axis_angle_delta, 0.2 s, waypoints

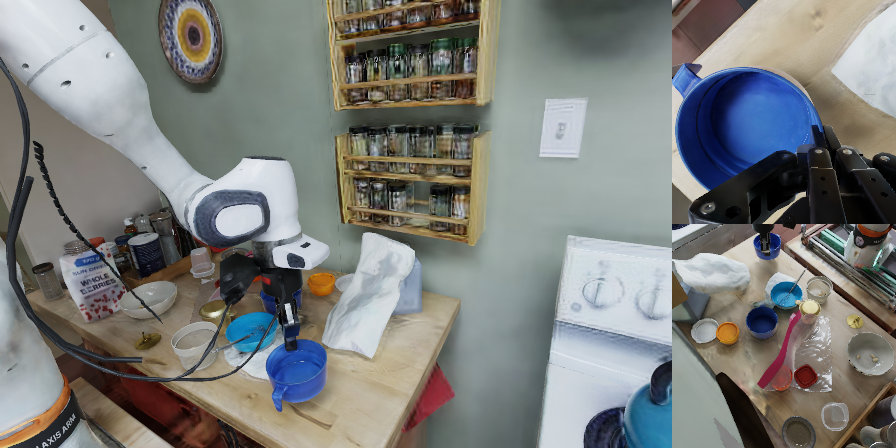R 335 -204 94, -6 -4 -100, 64 76 -7, 4. Camera -69 -608 546, 77 53 -37, 54 -84 -8

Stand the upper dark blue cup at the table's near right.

position: 0.8 -0.9 -2.6; rotation: -0.29 -0.01 -0.96 4.1; gripper: 0.0
